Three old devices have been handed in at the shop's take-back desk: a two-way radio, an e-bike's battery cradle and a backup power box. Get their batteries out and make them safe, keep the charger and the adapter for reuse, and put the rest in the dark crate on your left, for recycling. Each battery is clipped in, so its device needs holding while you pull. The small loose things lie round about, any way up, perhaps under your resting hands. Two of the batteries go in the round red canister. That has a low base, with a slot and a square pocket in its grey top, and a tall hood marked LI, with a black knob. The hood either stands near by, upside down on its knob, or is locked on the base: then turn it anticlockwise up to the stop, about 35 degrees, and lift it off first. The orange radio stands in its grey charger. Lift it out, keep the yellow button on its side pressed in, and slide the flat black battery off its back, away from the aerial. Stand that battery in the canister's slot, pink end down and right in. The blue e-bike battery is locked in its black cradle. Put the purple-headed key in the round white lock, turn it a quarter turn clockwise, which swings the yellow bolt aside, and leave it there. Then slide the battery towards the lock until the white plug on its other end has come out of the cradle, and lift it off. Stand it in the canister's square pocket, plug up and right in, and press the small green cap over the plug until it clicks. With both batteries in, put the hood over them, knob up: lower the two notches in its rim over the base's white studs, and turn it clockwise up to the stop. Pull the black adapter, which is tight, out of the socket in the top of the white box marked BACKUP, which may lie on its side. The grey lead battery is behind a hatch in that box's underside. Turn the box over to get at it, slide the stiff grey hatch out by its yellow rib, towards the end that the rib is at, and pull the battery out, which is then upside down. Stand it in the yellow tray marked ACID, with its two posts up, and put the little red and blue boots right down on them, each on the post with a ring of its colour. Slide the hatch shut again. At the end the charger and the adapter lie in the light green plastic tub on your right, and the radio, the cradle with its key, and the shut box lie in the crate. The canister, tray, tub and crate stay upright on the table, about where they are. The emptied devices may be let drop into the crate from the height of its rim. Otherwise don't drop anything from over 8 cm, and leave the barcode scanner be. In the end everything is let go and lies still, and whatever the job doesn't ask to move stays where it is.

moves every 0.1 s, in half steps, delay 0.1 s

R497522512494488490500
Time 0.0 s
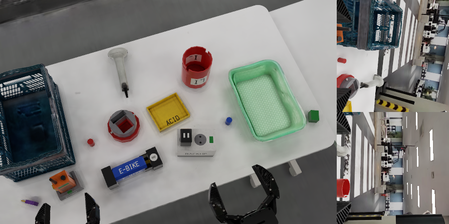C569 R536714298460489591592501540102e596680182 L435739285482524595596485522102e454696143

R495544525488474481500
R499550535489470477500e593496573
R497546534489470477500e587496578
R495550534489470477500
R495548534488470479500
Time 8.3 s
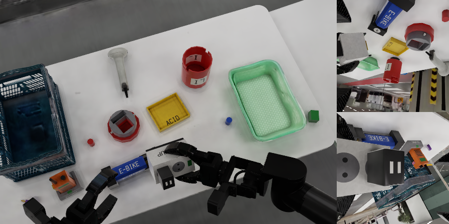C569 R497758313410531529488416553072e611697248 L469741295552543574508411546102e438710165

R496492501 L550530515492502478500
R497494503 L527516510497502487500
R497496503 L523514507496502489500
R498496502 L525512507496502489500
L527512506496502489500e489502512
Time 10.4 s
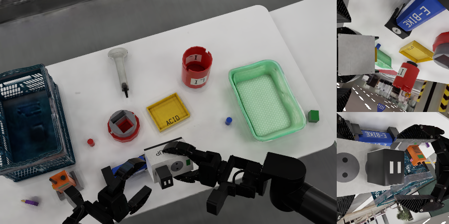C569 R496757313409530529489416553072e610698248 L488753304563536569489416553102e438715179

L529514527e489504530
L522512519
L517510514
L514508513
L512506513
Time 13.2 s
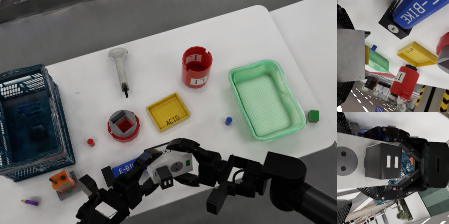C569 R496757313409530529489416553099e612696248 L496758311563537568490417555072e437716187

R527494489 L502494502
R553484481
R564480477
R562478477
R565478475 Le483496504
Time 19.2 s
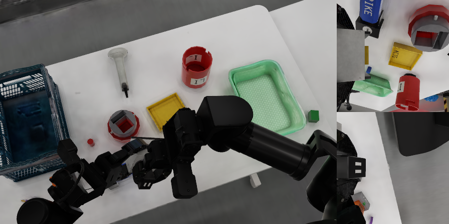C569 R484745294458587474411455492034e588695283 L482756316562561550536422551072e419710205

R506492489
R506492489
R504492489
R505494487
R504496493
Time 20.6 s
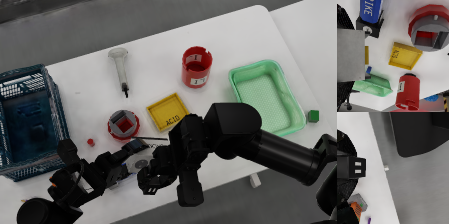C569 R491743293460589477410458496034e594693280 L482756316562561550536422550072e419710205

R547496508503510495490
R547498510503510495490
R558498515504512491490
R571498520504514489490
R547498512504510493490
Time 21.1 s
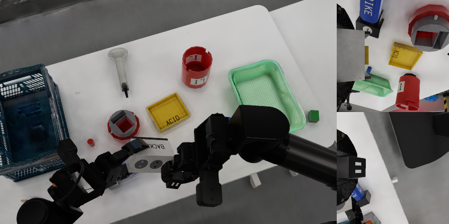C569 R507742296465592484406465504034e607687276 L482756316562561550536422550072e419710205

R546502514504510493490
R557504520504514491490
R570504527504516489490
R546502516503510495490
R545504520503510495490
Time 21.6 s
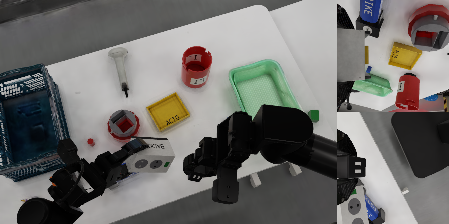C569 R520743301470595491405472514034e616678273 L482756316562561550536422551072e419710205

R556508526504512491490
R566510535504516489490
R542508521504510493490
R544510522504510493490
R553514530504512491490
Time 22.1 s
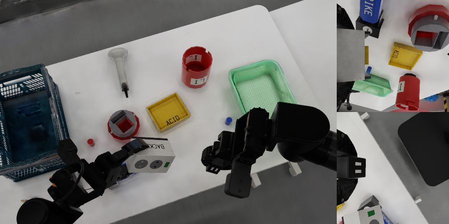C569 R532745307477597497405478522034e622670271 L482756316562561550536422551072e419710205

R565514539504514489490
R543510528504510493490
R543512530504512493490
R552518536504514493490
R564520544504516489490
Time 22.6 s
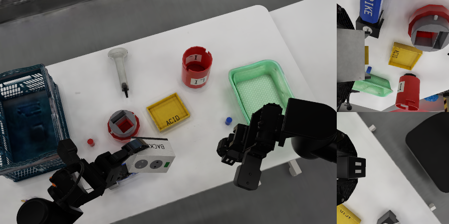C569 R545748315484599502407484532034e624663270 L482756316562561550536422551072e419710205

R545514530504510493490
R541514529504510493490
R551518538504512491490
R560522546504514489490
R542516534504510493490
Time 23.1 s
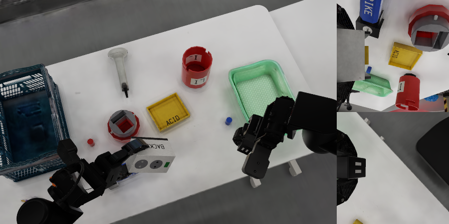C569 R558752324493600507409491541034e625661269 L482756316562561550536422551072e419710205

R538516533503510495490
R545522540504512493490
R553526548504514491490
R534516534501510494490
R531518535501510494490
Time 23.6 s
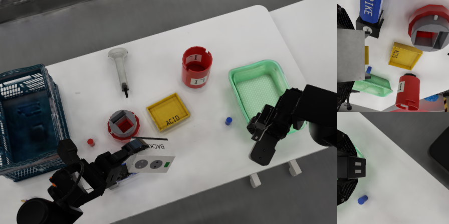C569 R569757333500600509413495550034e624665270 L482756316562561550536422551072e419710205

R537524545504510493490
R548530551504512491490
R531520535503510495490
R529520535503510495490
R537526545504510493490
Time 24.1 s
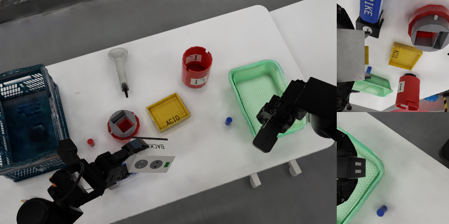C569 R578762343507599512418499557034e621671271 L482756316562561550536422551072e419710205

R546530553504512491490
R531520537503510495490
R524528532501508496490
R529542537501508494490
R529546535503508495490
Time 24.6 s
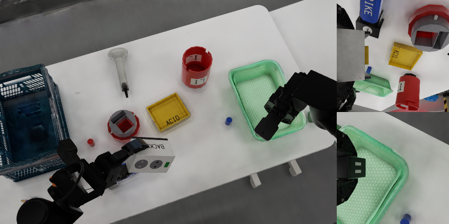C569 R587770353515598514423503563034e615678274 L482756316562561550536422551072e419710205

R516554520503506497490
R505566507
R497554497
R500536500
R499528504
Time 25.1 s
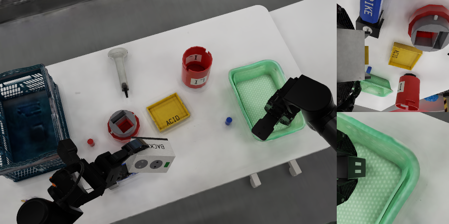C569 R589782356517598515425503566034e609684276 L482756316562561550536422551072e419710205

R498518500500500502514
R496506499500498502514
R498500502500498500512
R502500502500500500506
hold
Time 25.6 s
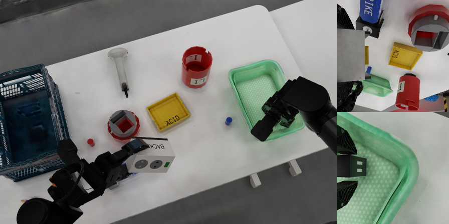C569 R589785356516598514424503565046e608685276 L482756316562561550536422551072e419710205

hold
hold
hold
R495480497
R491456494
R493444494
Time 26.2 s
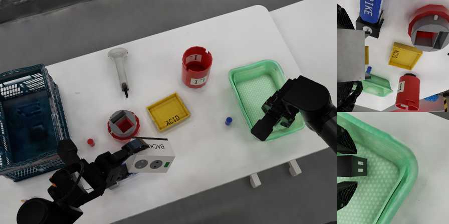C569 R588781355516598514424503565046e609684276 L482756316562561550536422551072e419710205

R491444492
R495468495
R498490500
R503502497
R503502497
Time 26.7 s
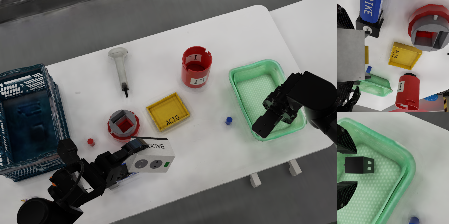C569 R587774354516598514424502565046e613681275 L482756316562561550536422551072e419710205

hold
hold
hold
R482476490493498505480 L509492496509506498490
R463456480485496511480 L518482492516512493490
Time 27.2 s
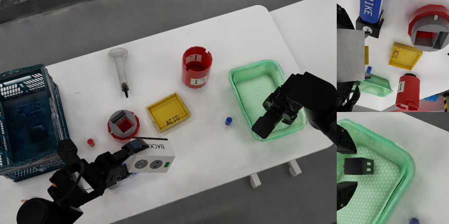C569 R586773352515598511424504565043e613680275 L483755316563559551537420548072e418710205

R452442484486494517485 L523480489518516492490
R473462494494496511494 L512492492509510496490
R473464492492496509500 L511490494509510496490
R460456479485494513500 L518482492516512491490
R450442483486494517500 L523478489519516490490
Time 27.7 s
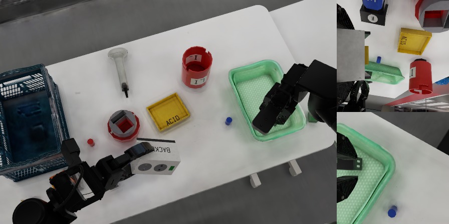C569 R576762347503600499421503561027e614678276 L488750313572547550535412532072e416708205

R473462494492496510500 L512492492509510496490
R471464492492496510500 L513490497511508496490
R459458481484496515500 L520482494516512493490
R449448481484494517500 L525478489518516492490
R449450481484494517500 L521478490518516492490
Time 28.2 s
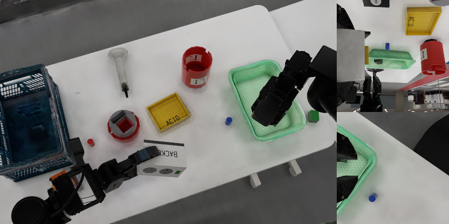C569 R567751342491599487419501558027e612676279 L493745311580536547533407516072e415708207

R447450478484494519500e494486519 L521478488519516490490
R451456479484494517500e496482520 L521480490516516491490
R458458479484494515500 L523480491518516492490
R450456475482494517500 L526474491521516490490
R452460477484494517500 L525476489517514489490
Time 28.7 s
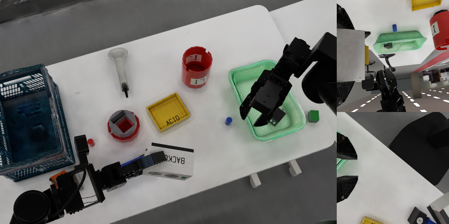C569 R555739336478593470416497554027e610675283 L498740307589522539526403495072e415707210

R449462479484494517500e489486522 L525478489517516489490
R446460474482494519500e489482524 L525476489521518490490
R458466479484494515500 L522478492518514492490
R456468478483494515500 L524476491518514492490
R446464474480492518500 L527474489521516490490
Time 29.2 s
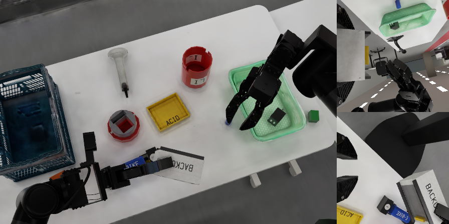C569 R543730329466583455414492550027e607674287 L504734304595509529516404477072e415706215

R452470477484494517500e486488519 L524476493517514489490
R452472477484496517500e488484520 L524476493519516490490
R453470473480494516500 L525476489521518490490
R456476476483494515500 L522476492518514492490
R454480478484494515500 L522478492518514492490
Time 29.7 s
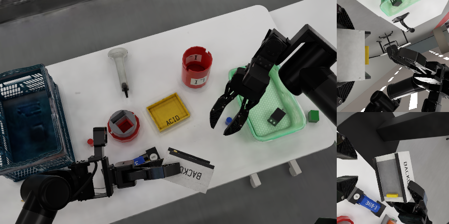C569 R530722322457568441413487548027e602674290 L510728300599497515503409459072e417705221

R454478478484494515500e480496518 L523478491519514490490
R454480478484494515500e481490521 L524478493516514491490
R478490489490496506500 L513490497509508496490
R479494491492498507500 L506494501
R476490489492498509500
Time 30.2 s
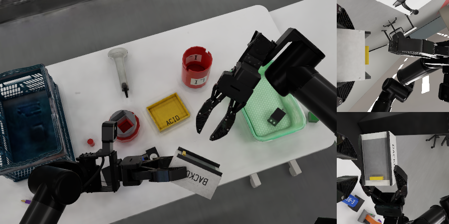C569 R522718318453556432413483546027e598674293 L514724298599491505494413450072e418704225

R476490487492496509500e489492512
R482494490492496507500e491486512
R487496495495498503500
R487496495495500503500
R485494495497498505500
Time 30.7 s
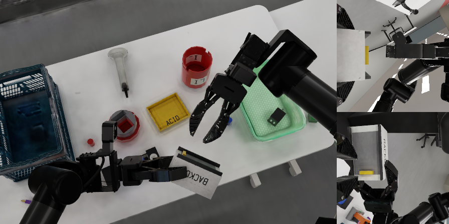C569 R518716316451549428413481545027e596673295 L514724299599490505494414450072e418704225

R485494493497498505500
R487496493495498505500e494488509
R493498496e496486509
hold
hold
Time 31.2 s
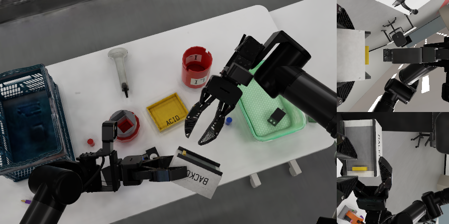C569 R515715314451546426413480545027e594673297 L514724299599490505494414450072e418704225

hold
hold
R489504496501492494500
R478510487500484490500
R473514476499488494500
R480518471
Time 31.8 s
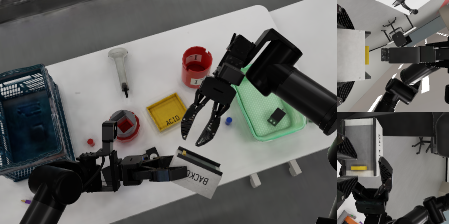C569 R512716312458548423409483539027e591673298 L514724299599490505494414450072e418704225

R487516473e505488503
R493514476e505484505
R496510483
R493508484
R496504491500498500472
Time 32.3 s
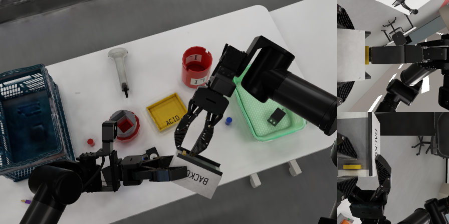C569 R509719307458548423409483539027e592671299 L514724299599490505494414450072e418704225

R499504496500498500472
R500502498500500500481
R498502498500500500493
R498502498500500500493
R498502498500500500493
R487500503
R476498507
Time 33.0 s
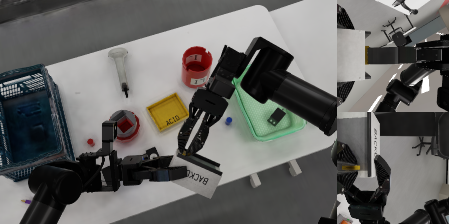C569 R509720307458548423409483539007e590671299 L514724299599491505495414450072e418704225

R462494514
R453490519e456488523
R448490522e451486526
R448490522
R453490520
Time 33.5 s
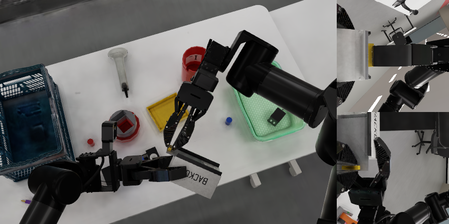C569 R498718311458548423409483538007e582671303 L513724299599491505495413450072e418704225

R459490518
R468492516
R479494510
R484494509
R482494508e479484510
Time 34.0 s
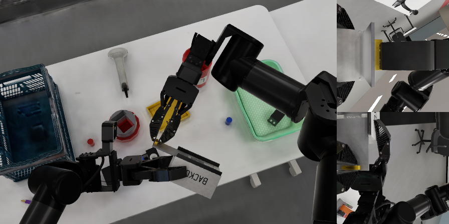C569 R492717314459548423409483538007e574670305 L513725299599491505495414450072e418704225

R481494510e479482512
R484496509
R484496507
R484496507
R486496507
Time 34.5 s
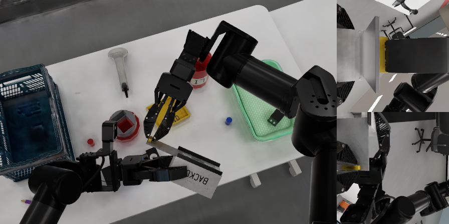C569 R488716316458548423409483538007e571669307 L514724299599490505494414450072e418704225

R493498505
R495498505
R495498505e495490505
R495498503
R497498503
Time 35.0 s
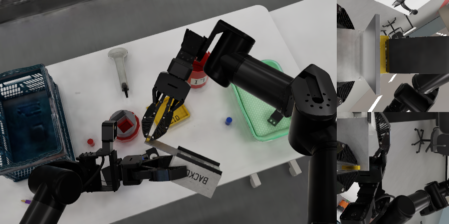C569 R488716316459548422409484538007e569668307 L514724299599490506495414450072e419704225

R497498503
R497498503
R497498503
R497498503
R497498503
R497498503
R497498503
R497498503
R497498503500502500519
R500498502500502500519
R525488516500500500538
R553478528500500500529 L496508501
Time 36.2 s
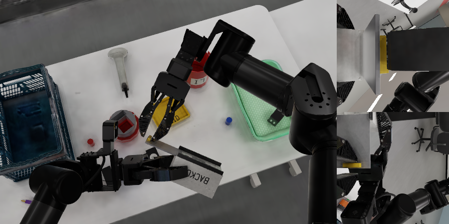C569 R489716316459548422409484538028e571667307 L514723299599489505493414449072e419704225

R537482526502502502519 L494510501
R539498500502502502507 L496508501
R554508477 L498504502
R563514473e564482489
R560514468e558482488
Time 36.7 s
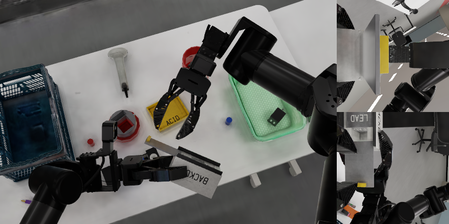C569 R502715316457548423410482540047e580665305 L514724299599490505494414450072e419704225

R562512470
R559510474
R535508481
R528508484498500500500
R528506484
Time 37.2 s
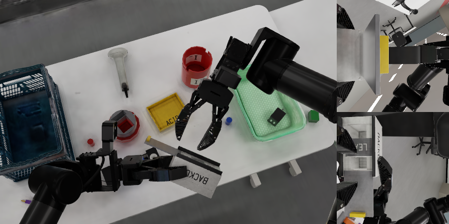C569 R513717311458548423410483539047e591663302 L514724299599490505494414450072e419704225

R532508486
R523506489
R519504490
R516504491e511486498
R516504491500502502500e510486500
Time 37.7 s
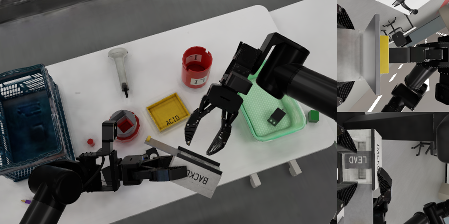C569 R518718308457547423410483539047e595662300 L514724299599490505494414450072e419704225

R516502493
R516502493
R511500494
R507500497
hold
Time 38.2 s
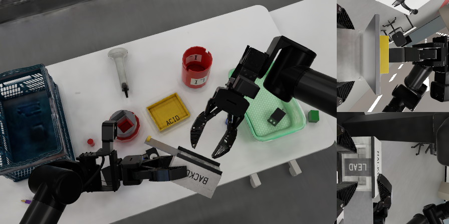C569 R521719307456547423410482540047e597661300 L514724299599490505494414450072e419704225

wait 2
R494508489499494496500
R488516479498490491500
R482518470499492494500
R482518468498494498500
R487514473
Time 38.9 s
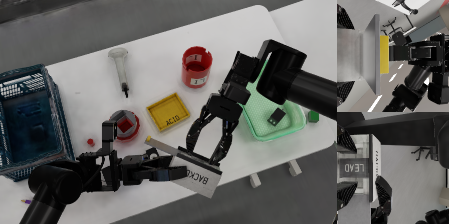C569 R519722302462548421408486536047e595661300 L514724299599490505494414450072e419704225

R489512477
R492510482
R493510484
R498506491500500498460
R501502496500500498460
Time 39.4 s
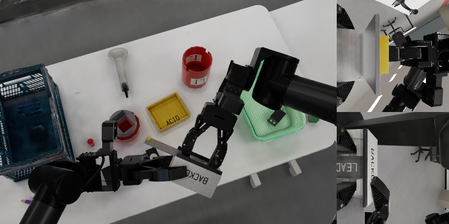C569 R517725298463548421407486535038e595662300 L514724299599490505494414450072e419704225

R500500500500502500462
R500500500500502500465
R500500500500500500465
R500500500500500500465
R504494509
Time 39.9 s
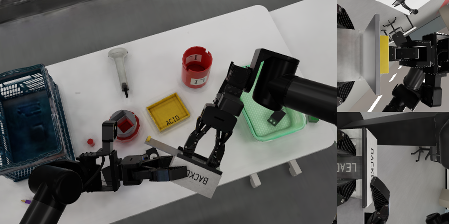C569 R517725298462548421408486536036e595662300 L514724299599490505494414450072e419704225

R509490516
R513484527
R515480536e492486509 L497504497
R518478541e490484510 L496506499
R517480536
